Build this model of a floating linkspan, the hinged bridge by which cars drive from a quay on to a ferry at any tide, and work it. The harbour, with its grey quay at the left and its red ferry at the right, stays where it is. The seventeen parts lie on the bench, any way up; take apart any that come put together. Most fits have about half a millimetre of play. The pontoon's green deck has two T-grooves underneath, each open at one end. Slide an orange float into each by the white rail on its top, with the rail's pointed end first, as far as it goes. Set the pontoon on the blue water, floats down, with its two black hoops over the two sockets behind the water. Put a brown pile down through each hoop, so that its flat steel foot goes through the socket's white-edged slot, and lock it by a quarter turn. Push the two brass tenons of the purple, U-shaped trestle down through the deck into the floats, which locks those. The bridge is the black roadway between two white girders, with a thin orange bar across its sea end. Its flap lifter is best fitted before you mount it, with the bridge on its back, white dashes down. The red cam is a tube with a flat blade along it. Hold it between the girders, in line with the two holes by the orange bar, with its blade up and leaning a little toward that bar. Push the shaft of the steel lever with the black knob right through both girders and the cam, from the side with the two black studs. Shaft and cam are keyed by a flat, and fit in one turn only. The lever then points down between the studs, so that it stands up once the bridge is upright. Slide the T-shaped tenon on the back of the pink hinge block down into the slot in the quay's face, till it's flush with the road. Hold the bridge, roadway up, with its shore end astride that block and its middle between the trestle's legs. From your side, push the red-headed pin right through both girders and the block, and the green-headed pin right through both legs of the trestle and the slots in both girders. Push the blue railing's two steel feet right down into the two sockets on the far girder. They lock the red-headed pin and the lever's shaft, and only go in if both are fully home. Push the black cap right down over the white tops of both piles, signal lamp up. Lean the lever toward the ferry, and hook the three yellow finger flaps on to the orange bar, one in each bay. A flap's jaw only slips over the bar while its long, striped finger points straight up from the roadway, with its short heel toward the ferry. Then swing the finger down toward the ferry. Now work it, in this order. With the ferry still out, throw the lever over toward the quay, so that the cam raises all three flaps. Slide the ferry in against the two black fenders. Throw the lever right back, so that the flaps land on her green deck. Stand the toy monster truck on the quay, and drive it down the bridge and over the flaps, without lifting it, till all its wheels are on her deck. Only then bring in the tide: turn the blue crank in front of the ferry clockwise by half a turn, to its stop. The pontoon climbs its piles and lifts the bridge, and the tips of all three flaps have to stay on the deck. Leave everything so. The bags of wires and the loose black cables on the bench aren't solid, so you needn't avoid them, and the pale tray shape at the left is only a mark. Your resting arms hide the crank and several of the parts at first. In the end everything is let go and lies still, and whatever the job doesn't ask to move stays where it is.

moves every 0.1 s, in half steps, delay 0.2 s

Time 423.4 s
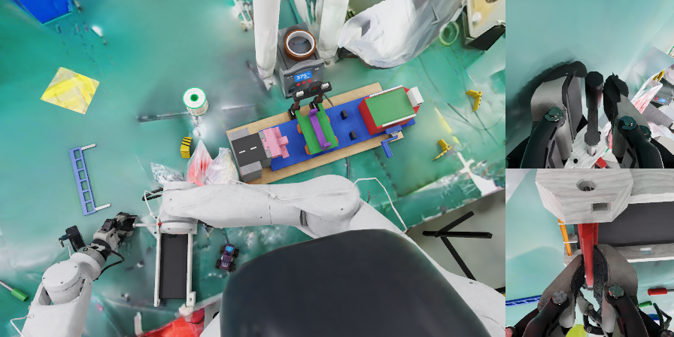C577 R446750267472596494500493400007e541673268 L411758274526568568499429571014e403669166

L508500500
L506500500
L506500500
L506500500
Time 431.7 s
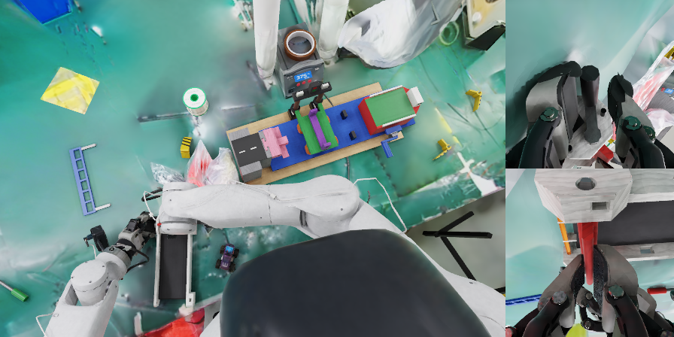C577 R445749267472596494500493400007e540673268 L427758274528568568499430571022e406672164

L496500501
hold
hold
hold
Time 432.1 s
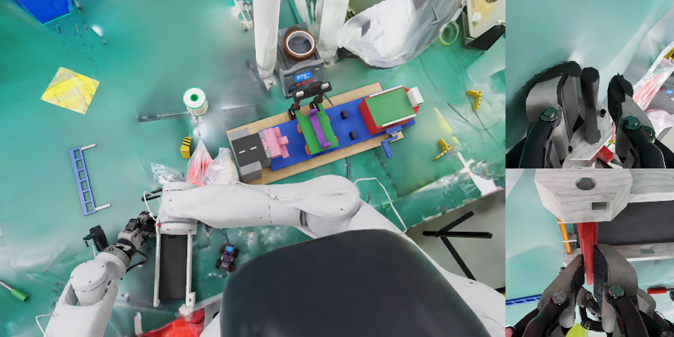C577 R445749267472596494500493400007e540673268 L427758274527568568499430571022e405670163

L494490490
L491480479
L487466465
L485456455
L485442455
L489434456
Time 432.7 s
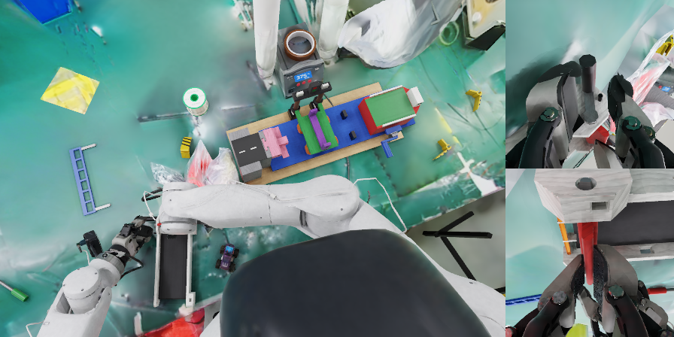C577 R445749267472596494500493400007e540673268 L423752268527568568499429571022e402663160

L497460474
L504490486e503490490
L503500497e506506493
hold
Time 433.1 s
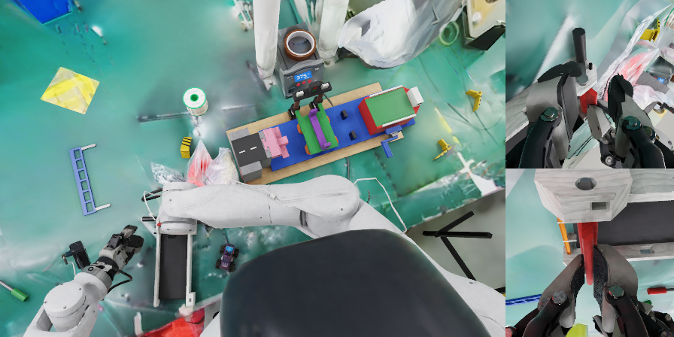C577 R445749267472596494500493400007e540673268 L422743263527568568499430571022e399651157

hold
R500500500500502500514
R500500500500502500514
R500500500500500500510
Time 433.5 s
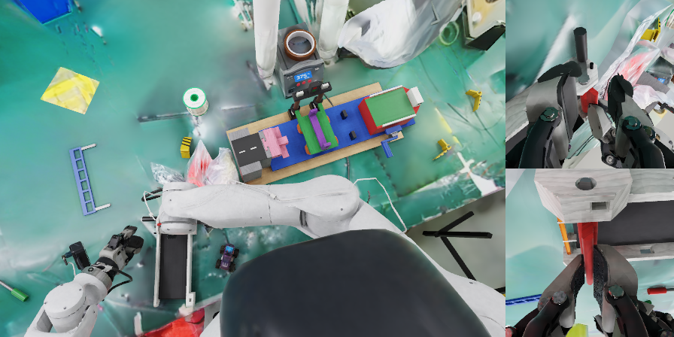C577 R445749267472596494499493400010e540673268 L422743263527568568499430571022e400652157

hold
hold
hold
hold
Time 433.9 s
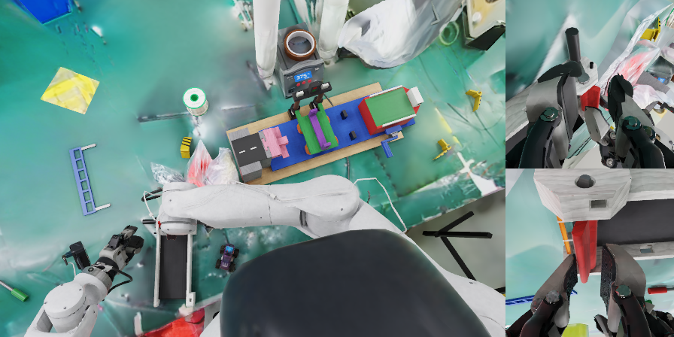C577 R445749267472596494499493400020e541673268 L422743263527568568499430571022e399652157

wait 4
R508478502 L500500515496514507500
R514454504 L500500531494528515500
R514434508 L494496536495528517500
R512426508 L495496526494524515500
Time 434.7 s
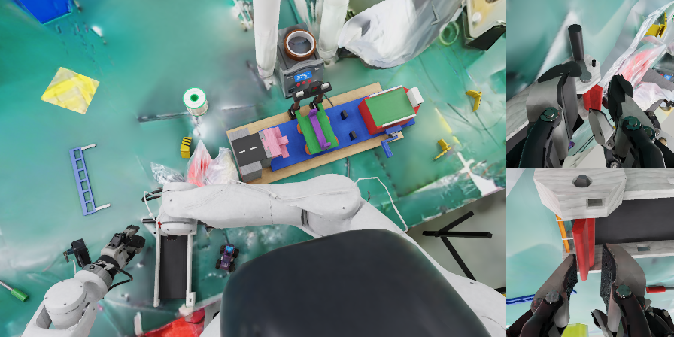C577 R446747267473596494499493400020e542673269 L423744264530571564506431573022e398652159

R511430507 L497498518494520513500
R518432511503490503500 L497496520496522515500
R525432515507480506500 L499496520493526517500
R521448514507482506500 L497496518496520514500
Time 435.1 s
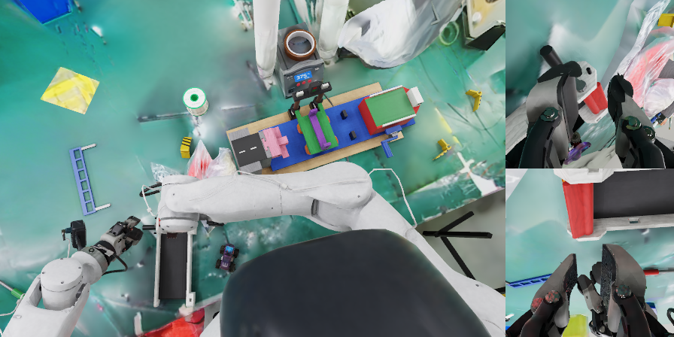C577 R450732268472596493502493400020e546668275 L423743269533577554528437573022e395652167

R523460515507476506500 L497494518496520514500
R529466514509466506500 L501498511491528516500
R530466521512464508500 L503494511493530519500
R527468516512464509500 L504496509493530519500
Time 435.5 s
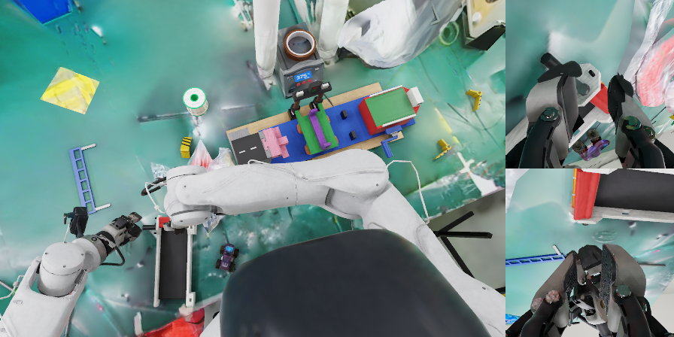C577 R455723270469595492522499402020e553665280 L423743271533584544548445569022e394654173

R525468515512466509500 L506496502493532517500
R526470518512466509500 L508494500493532517500
R526468518512464509500 L507496489493530519504
R526468518514464510500 L512496485493530519500
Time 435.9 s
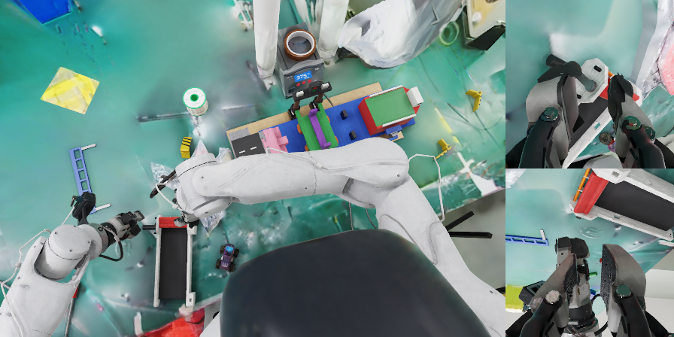C577 R459718273466594491543507410020e559661284 L424743271531589533566455560022e393656178

R530462519514466510500 L514496481491532518500
R536458520514466510500e549464518 L512496480491532518500
R539454523514466510500e552462516 L515496475493532519500
R543456526516466509500 L517496467493532519500
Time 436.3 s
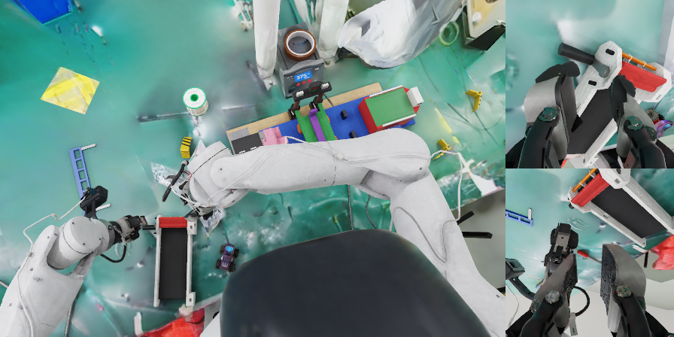C577 R466710276461591490566520428020e569657287 L426742267523595519585471543025e392655182

R538460521516466511500 L520496458491532518500
R530462519516466511500 L519496453491530518500
R529466516516466511500e540470505 L520496451491532516500
R527468516516466511500e541422509 L519496453491532516500
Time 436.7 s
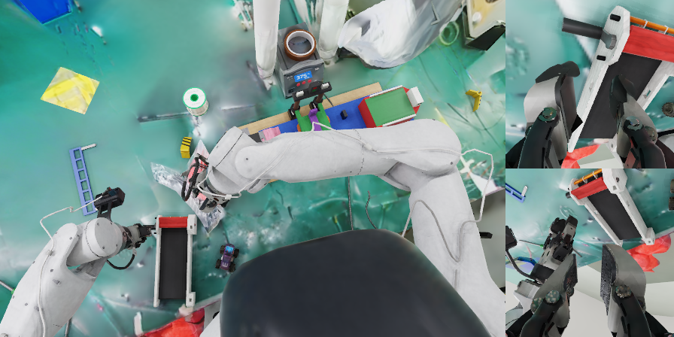C577 R473702280458590489581532450020e578650289 L430742259513599509596485524025e392654184

R527476516515472506500 L517498455494528515500
R524482517514480504500 L517498459495520511500
R518486509510484503500e519444499 L512498464495516509500
R515490506508486502500e513454497 L509498474496514507500
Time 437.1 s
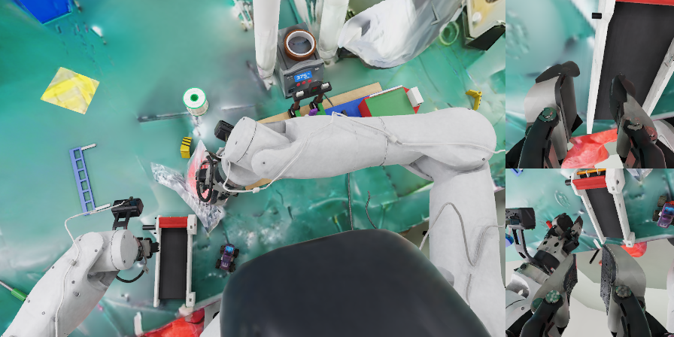C577 R476697282454588488586541469020e584641290 L433741251504600503600496507025e391653185

R511494507506492502500 L505500481498508506500
R511494507506492502500 L502500492
R511492505506490502500e509470496
R511490505506490502500e509462496
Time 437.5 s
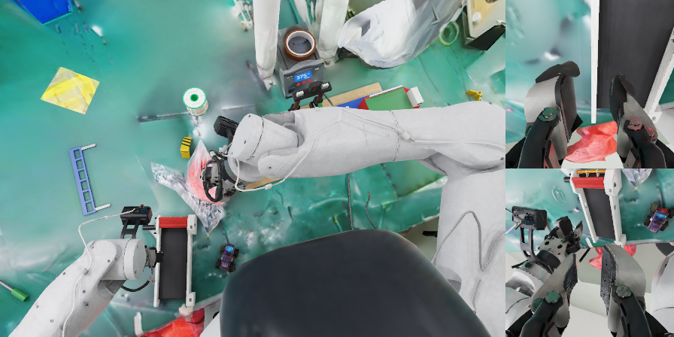C577 R479694283453588488587544480020e587633290 L435741246500600501600500499025e391653185

R512490509508490502500
R511492507505490504500
R509492505503490503500e508466494
R508494502504492501500e502454492
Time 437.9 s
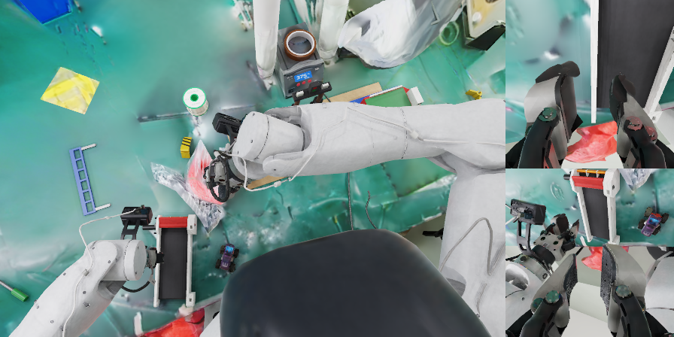C577 R481693284452587488588547489020e589628289 L435741246500600501600500499025e391653185

R509498506
hold
hold
hold
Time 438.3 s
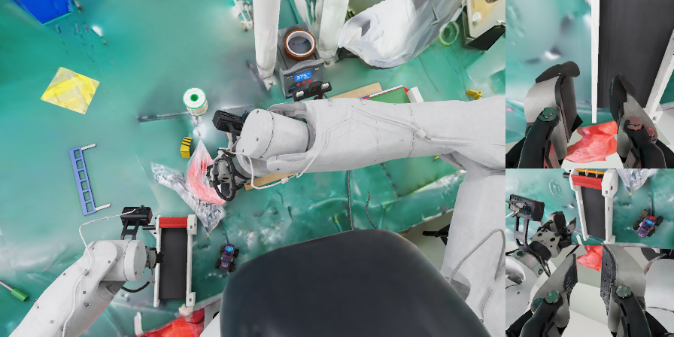C577 R482692285452587488588547492020e591624288 L435741246500600501600501499025e391653185

R515482506507486504500
R531464515514472510500
R539454523518470511500
R539454523518470511500e540440474
R536460520518468509500e535438472
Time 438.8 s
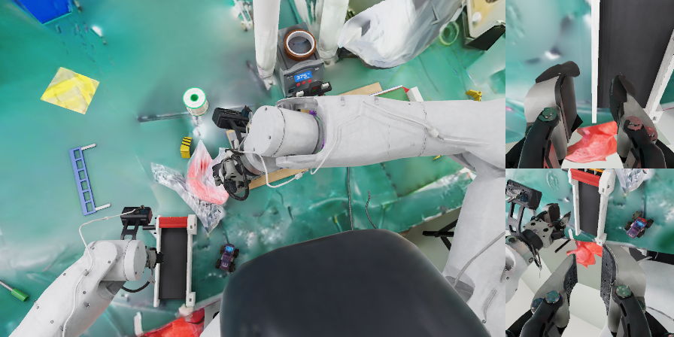C577 R485687286450586487586551507020e594621287 L435741246499600501600501499025e391653185

R539464525523470508500
R532468519520470510500
R531470517520470510500
R529470516520470510500
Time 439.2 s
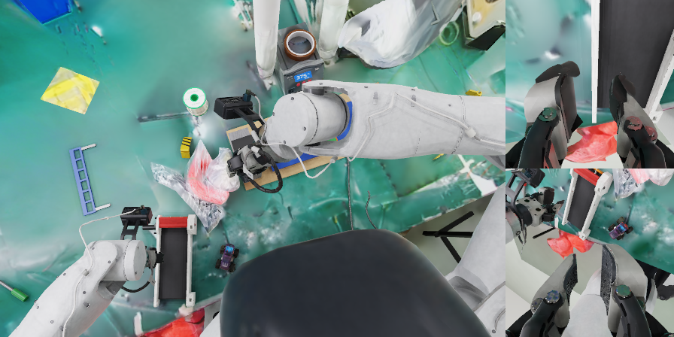C577 R493679289446583486575555538020e602613282 L435741246499600501600501499025e391653185

R527470516520470512500
R529470516520470512500 Le496492507
R531470517520470510500 Le496490507
R534462520522472510500
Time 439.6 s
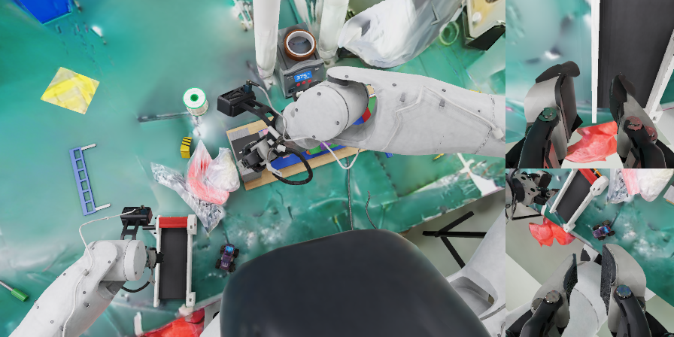C577 R498673292443581485559553562020e609611278 L435741245500600500600500499025e391652185

R537456523522472512500e538512483
R539454525522472512500e538516483
R537454525522472512500
R535458522522474512500
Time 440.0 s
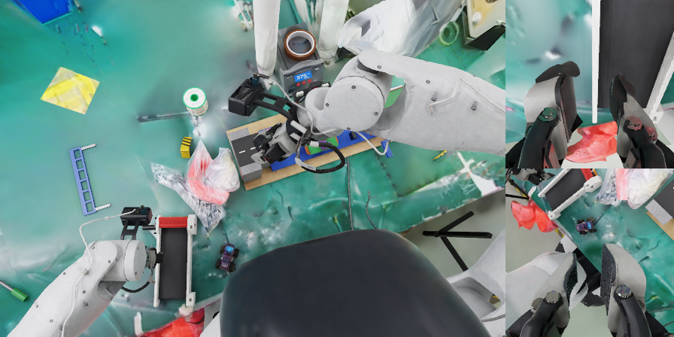C577 R505665295441579484538545581020e615612275 L435741246499600501600501499025e391652185

R532460521523474513500
R528464520523472513500
R526466519523472513500
R526466519523474513500
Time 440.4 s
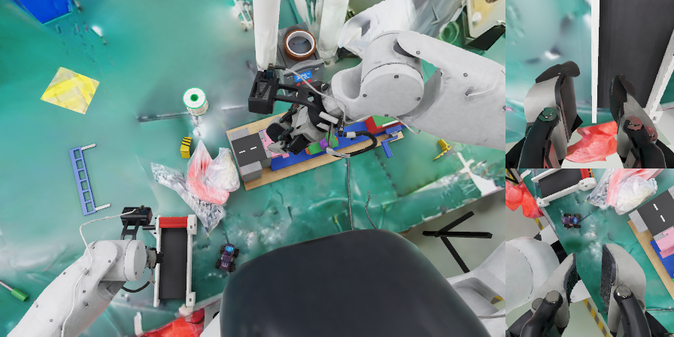C577 R511658298438577483516533593020e620614272 L435741246499600501600501499025e391652185

R528466518523474513500
R528466518523476513500e519520491
R526470518522478512500e517520492
R517478513514486508500
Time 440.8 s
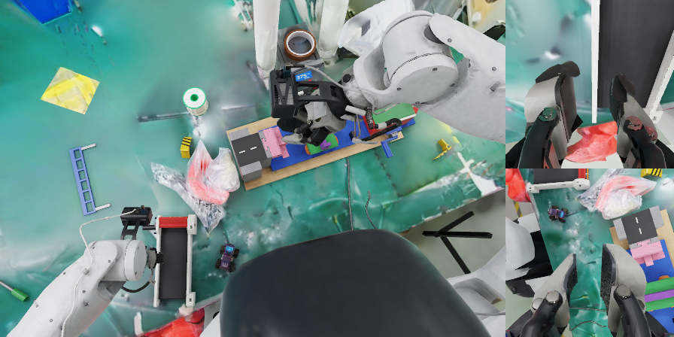C577 R516652300436574483496519598020e623615270 L435741246499600501600501499025e391651185

R515482512509492505500
R514484510509492505500
R514484510509494506500 Le498492508
R510486509507494504500 Le498492508
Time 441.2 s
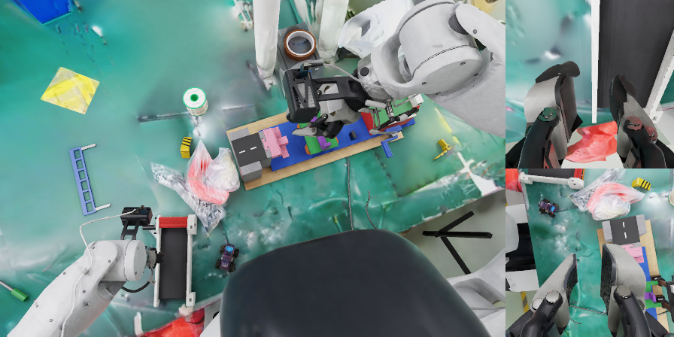C577 R519648302434573483484509598020e625617269 L435741246499600501600501499025e391651186

R510486509505494504500
R510488509505496504500
R509488506505496504500
R509488506505496504500
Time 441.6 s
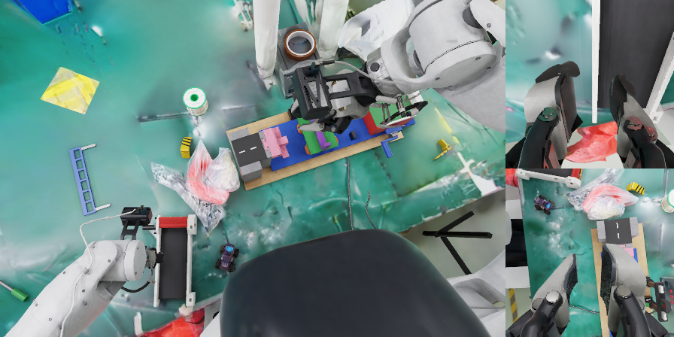C577 R521646303433572482478504598020e626618269 L435741246499600501600501499025e390650186

R507490506
R505494505
R503496505
R501496504
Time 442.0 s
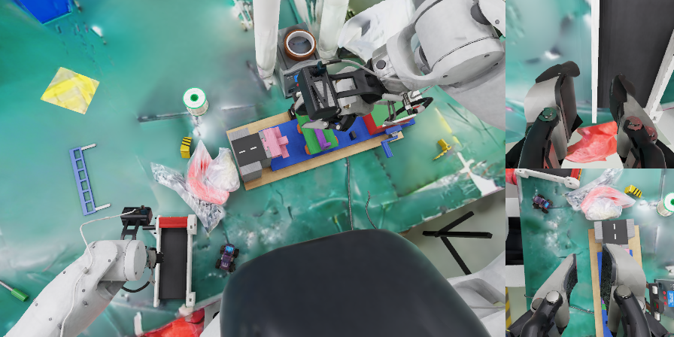C577 R522645303432571482476501597020e627618268 L435741246499600501600501499025e390650186

R501496502
hold
hold
hold
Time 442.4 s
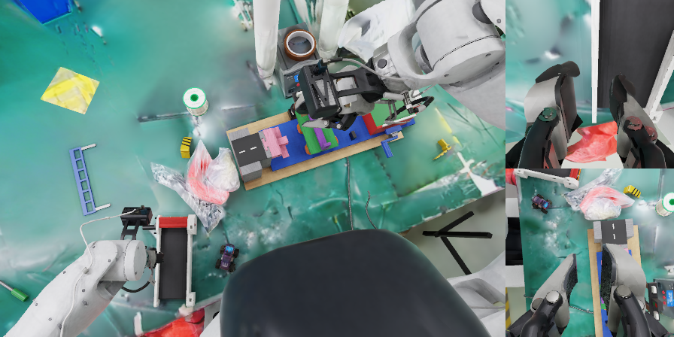C577 R522644304432571483476501597020e627618268 L435741246499600501600501499025e390651186

hold
L500518500
L500536500
L502546499
L503548497
L503546497498502499500
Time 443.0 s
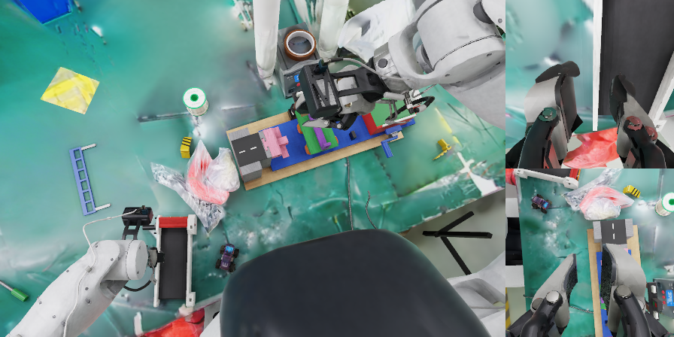C577 R522644304432571483476501597020e627618268 L435746246499600501600501499025e391653187

L503544497
L502534499
L502524499
L502512499
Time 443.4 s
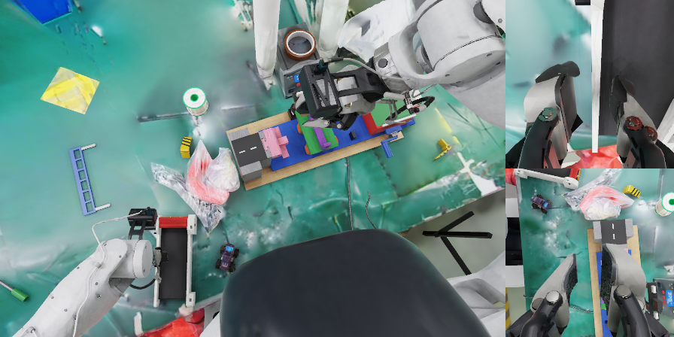C577 R522644304432571483476501597020e627618268 L435754246499600500600501499025e392657188

L502506499
L500502500500500500476
L502502501500500500476
L502502501500502500487
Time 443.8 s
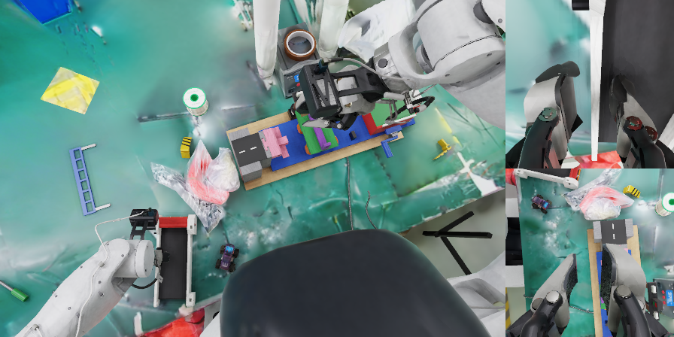C577 R522644304432571483476501597020e627618268 L435756246499600500600501499014e393658188

L500502500500502500494
L500500500500500500494
L502500501500500500494
L502484501
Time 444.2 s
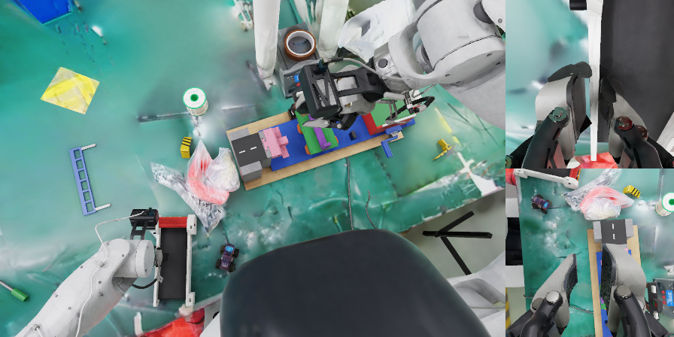C577 R522644304432571483476501597020e627618268 L435756246499600500600501499007e393658188

L500466500
L499454502
L500452506
L500470506
L500488506
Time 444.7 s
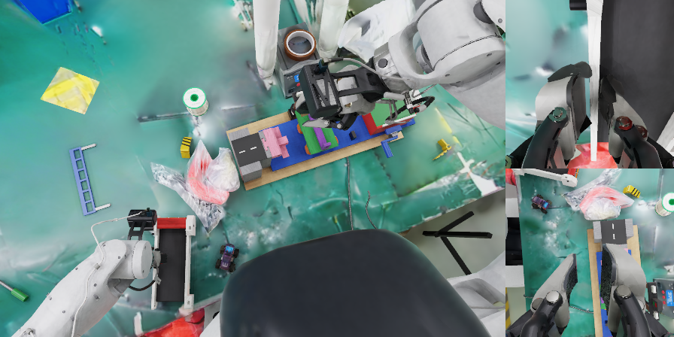C577 R522644304432571483476501597020e627618268 L435749245499600499600501499007e392655188

L499496504
L501496504
L501496504
L501496504
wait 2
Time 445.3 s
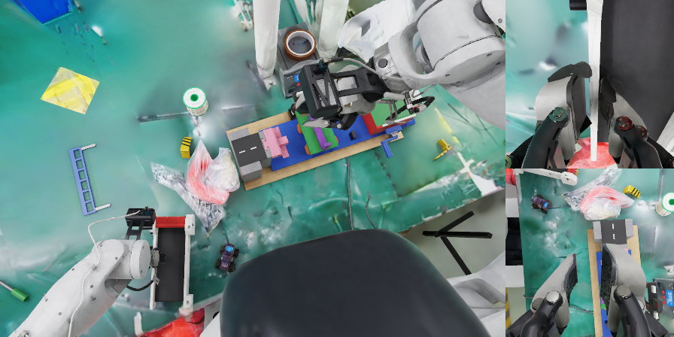C577 R522644304432571483476501597020e627618268 L435747246499600500600501499007e392655188

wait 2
R478522496 L512490503492494500494
R459544491 L521478508484486500494
R449558482 L528472518482484497494
R464542486 L516482517490490499494
R464542486 L513486514490490499494
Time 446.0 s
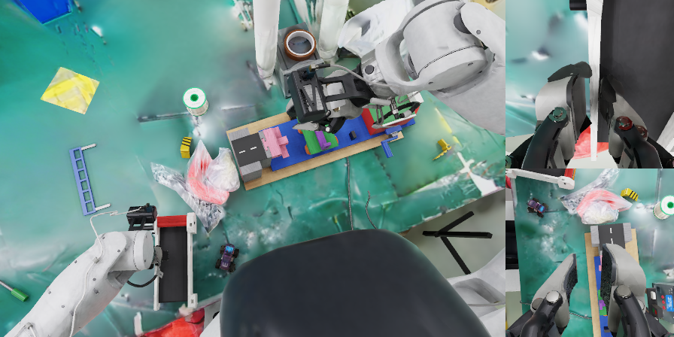C577 R516650303431571484477500597020e625619270 L439744246500599489600501506007e393658192

R456548488 L514486508484486498494
R450558480e474528528 L518484511482484497494e503494549
R467542485e482526522 L510490509488488499494e498482539
R484518489 L509484513486486498494
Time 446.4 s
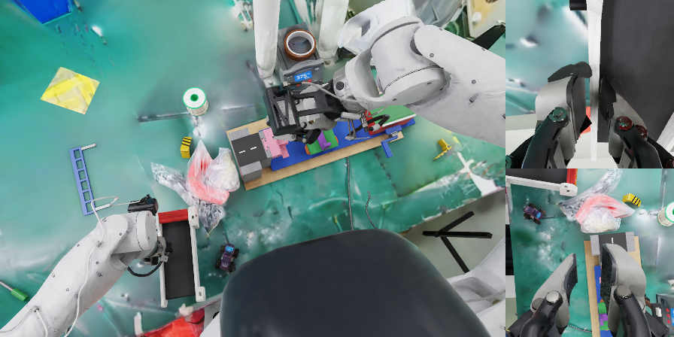C577 R508659302432572484478500597020e622621274 L442741248504598479599499516007e394660199

R495504496 L522476512476478496494
L531472517471474492494
L524470519472476495494
L525464521473476493494
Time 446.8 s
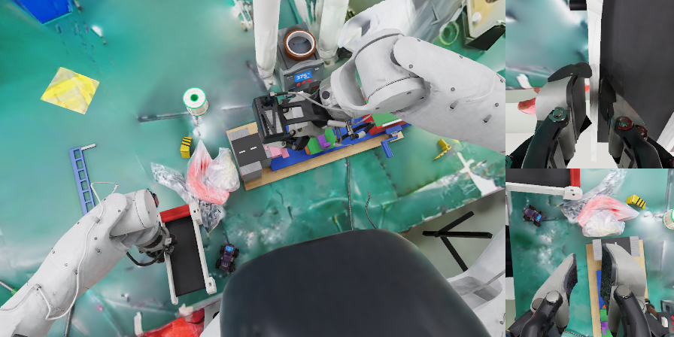C577 R507661300432571483477501597020e620624275 L447736249512593465595499530007e395656209

L533460524474474491494
L532460525475474491494
L531464523476474489494
L521468520476476489494
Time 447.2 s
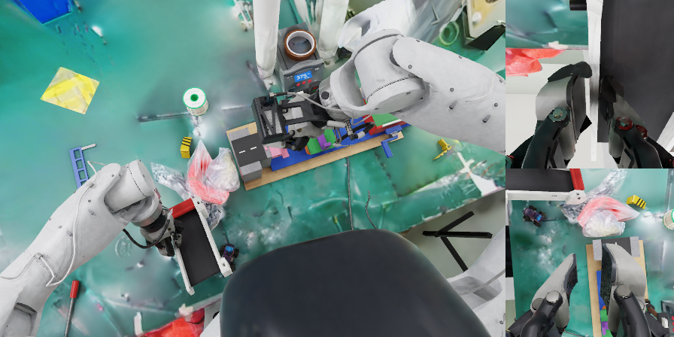C577 R506661300432571483477501597020e620624276 L454729252526584452589498545007e397650220

L520474518477474487494
L525474515476474483494
L523474515476474483494
L527472516478474482494
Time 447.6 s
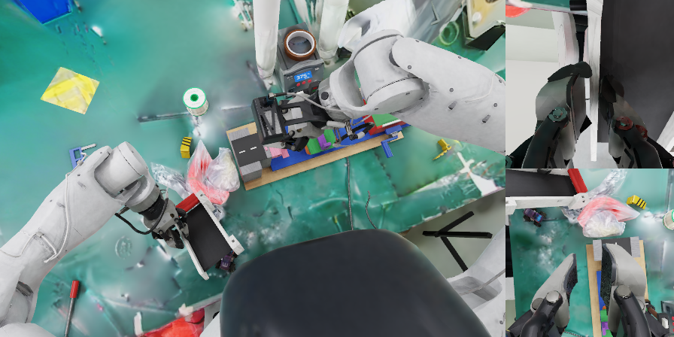C577 R506661300432571483477501597020e620624276 L462721256546569444578499563007e399643228

L529470516478474482494
L535464518479474480494
L536464518481474478494
L535466518484474477494
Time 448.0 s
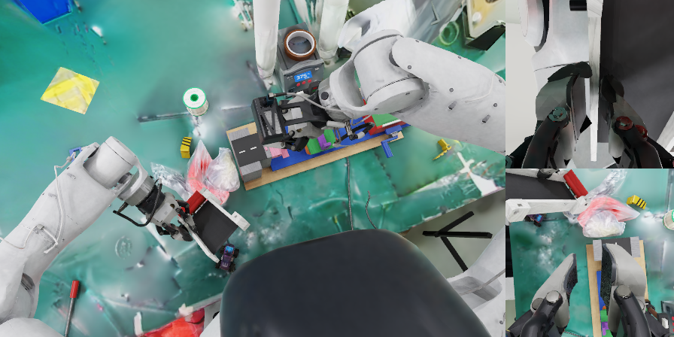C577 R506661300432571483477501597020e620624276 L468714259564553445566499575007e400643229

L533468517484474477494e499504498
L529472514484474477494e498506493
L523474513484476475494
L524474511487474473494
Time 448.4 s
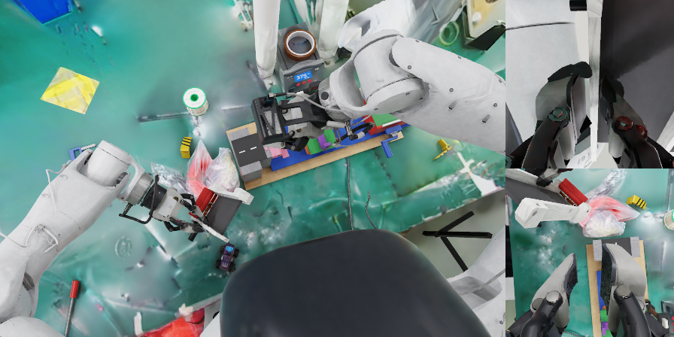C577 R506661300432571483477501597020e620624276 L477705263583532455548499588007e400644229

L525474513489474472494
L531468515490474470494e495508488
L537466516490474470494e496502493
L538464514491476473494
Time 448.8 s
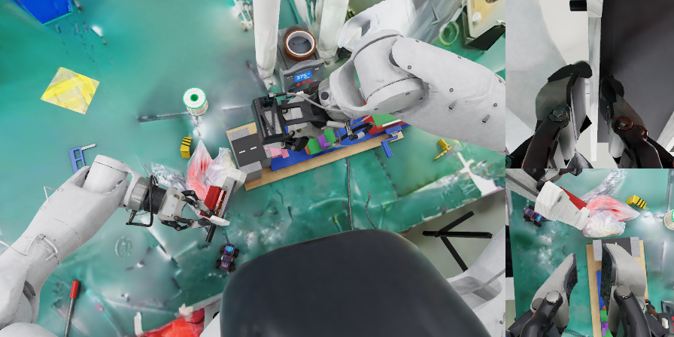C577 R506661300432571483477501597020e620624276 L483699267595509470530499595007e399648225

L539460515493476471494
L536462514495474472494
L532466513496474470494
L528470510498474468494
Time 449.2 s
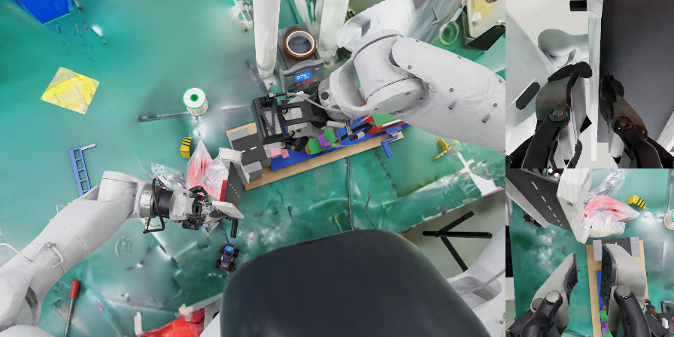C577 R506661300432571483477501597020e620624276 L491691271599489488512499599007e398651223

L530472510500476469494
L530472510500476469494
L526472509500478471494
L518482503499486481494
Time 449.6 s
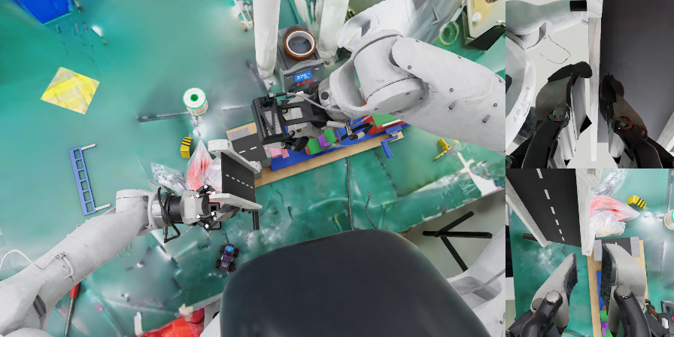C577 R506661300432571483477501597020e620624276 L496684274594467507492498600007e399656220

L514486504501490488494
L513484506503490490494
L514484504501492490494
L512488503501494490494
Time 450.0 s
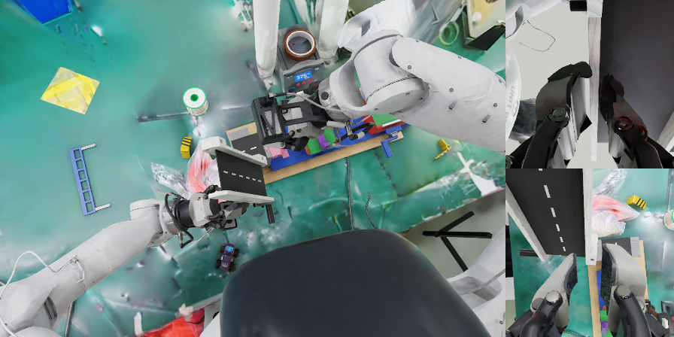C577 R506661300432571483477501597020e620624276 L500681275589457515483499599007e400660220

L510490503502496492494
L509490505502496494494
L509490506502494494494e506518493
L510490503502494492494e506520491
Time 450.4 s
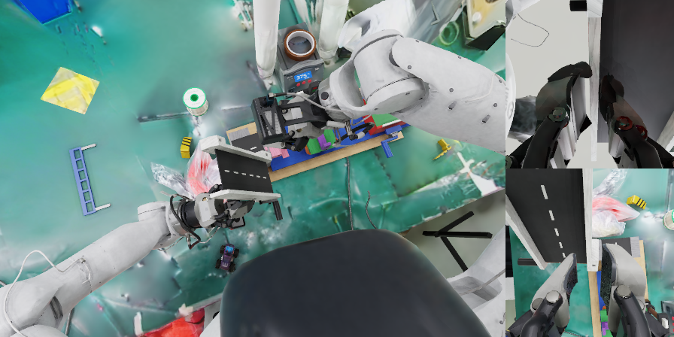C577 R506661300432571483477501597020e620624276 L501679276586453518479499598007e402662220

L506494500502496494494
hold
hold
hold
